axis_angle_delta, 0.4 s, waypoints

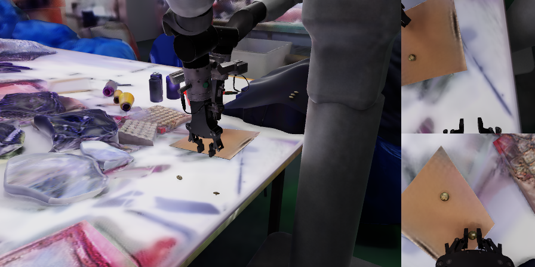R 362 -9 39, 7 8 -99, 76 -65 0, 15. L 241 233 74, -2 -17 -98, -99 13 0, 27. Camera -162 906 442, 49 -78 -39, -85 -53 0

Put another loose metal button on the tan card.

right position: -0.3 0.2 -2.2; rotation: -0.17 -0.06 0.98 0.1; gripper: 1.0
left position: -5.6 7.0 -0.9; rotation: -0.05 0.02 -1.00 12.4; gripper: 2.6
